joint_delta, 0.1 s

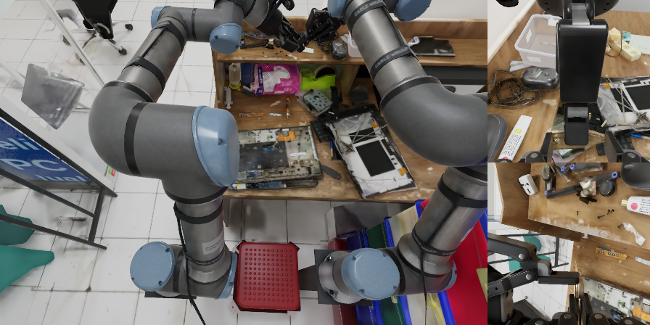R joints -83 -117 -66 -88 135 -2, 669 -128 344, -10 70 -71, 11 -70 -71, 8. L joints -94 -113 -79 -63 42 70, 663 -113 342, 12 -76 -64, -99 -15 0, 52. Camera -44 33 908, 44 2 -90, 3 -100 -1

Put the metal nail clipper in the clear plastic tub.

R500500500500500500492 L502501503493500503514
